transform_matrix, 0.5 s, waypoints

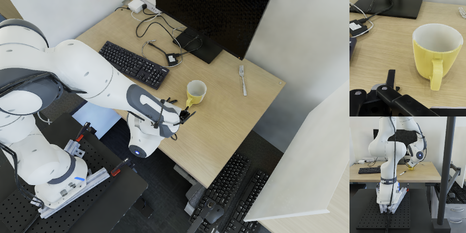R 524 -179 143, 89 18 -41, 19 -98 -1, 88. Camera 110 -492 1022, 35 29 -89, 63 -77 0
matrix: 0.404 0.194 0.894 0.524 0.074 -0.981 0.179 -0.179 0.912 -0.006 -0.411 0.143; gripper: 0.088

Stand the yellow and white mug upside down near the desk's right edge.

matrix: 0.418 0.131 0.899 0.524 0.053 -0.991 0.120 -0.200 0.907 -0.003 -0.421 0.137
